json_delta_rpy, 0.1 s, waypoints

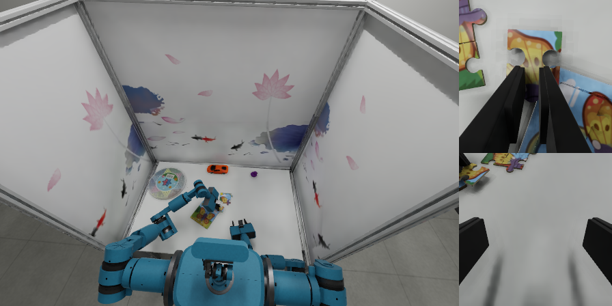R 374 -73 59, 76 19 -63, 25 -97 1, 72. L 480 81 29, -5 -38 -92, -99 17 -1, 10. Camera -83 -29 1294, 65 4 -76, 8 -100 1

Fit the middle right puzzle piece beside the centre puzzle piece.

{"right": {"position": {"x": 0.0, "y": -0.1, "z": 0.0}, "rotation": {"roll": 0.0, "pitch": 0.0, "yaw": 0.6}}, "left": {"position": {"x": 1.7, "y": -3.5, "z": -1.5}, "rotation": {"roll": 0.0, "pitch": 0.0, "yaw": 0.1}, "grip": 0.08}}
